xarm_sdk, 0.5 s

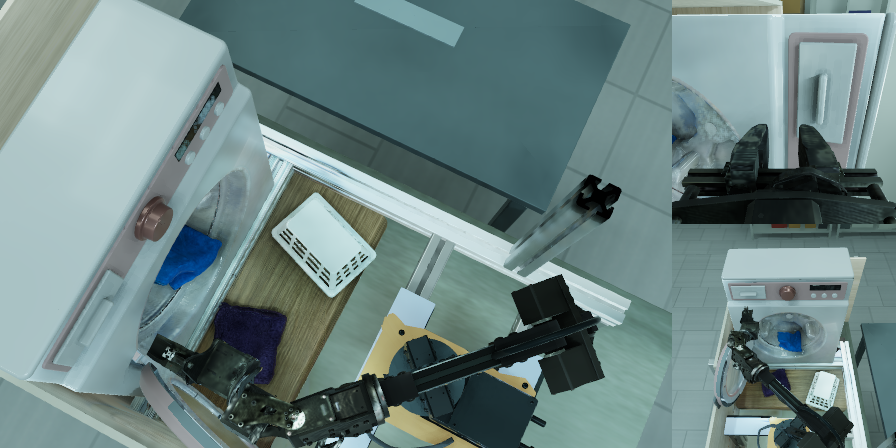R 265 120 407, 97 -1 -26, 26 0 97, 23. Camera 86 94 1147, 11 -22 -97, -89 -46 0
arm.set_servo_cartesian([264.7, 120.3, 407.5, 105.1, 0.1, 89.6])
arm.set_gripper_position(355)

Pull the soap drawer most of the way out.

arm.set_servo_cartesian([304.9, 127.1, 423.2, 98.7, 0.8, 91.0])
arm.set_gripper_position(357)
